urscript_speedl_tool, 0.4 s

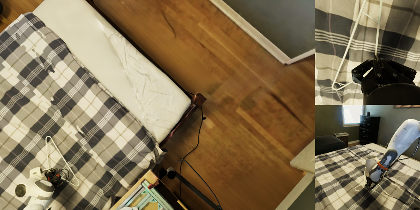R -712 1394 -388, 2 100 -5, -46 -3 -89, 6. Camera 1445, 0 100 7, 100 0 0

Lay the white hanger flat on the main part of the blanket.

speedl(in_tool([-0.001, 0.003, 0.003, -0.01, 0.00, 0.01]), a=5)
rq_move(255)
